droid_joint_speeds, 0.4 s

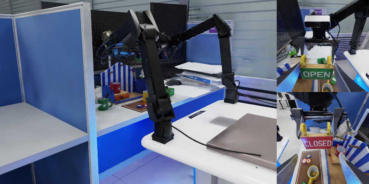R joints 15 97 73 -9 -63 -32, 375 -43 238, 13 95 -27, 99 -13 -1, 88. L joints -19 109 90 -17 75 39, 378 4 265, -12 -98 -14, -99 13 -2, 71. Camera -442 910 365, 65 -71 -25, -74 -68 0

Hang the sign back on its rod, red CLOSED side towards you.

[0.10, 0.06, 0.08, 0.00, 0.05, 0.00, 0.00, 0.00, 0.00, 0.00, 0.00, 0.00, 0.00, 0.33]
